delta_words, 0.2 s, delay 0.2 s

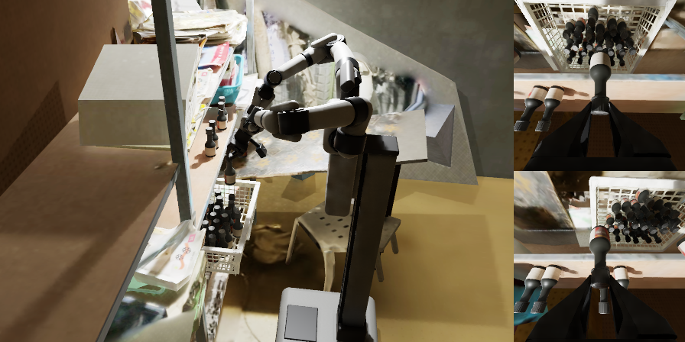R -57 994 1749, -46 88 7, -14 1 -99, 26. L -102 981 1534, -50 87 8, -13 2 -99, 26. Camera 1082, 0 56 83, 100 0 0

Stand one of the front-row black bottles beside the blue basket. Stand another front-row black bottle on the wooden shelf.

R left 31 up 62 away 89 cw 1 tipleft 2 close 26 L left 22 up 52 away 85 tipnear 1 close 26
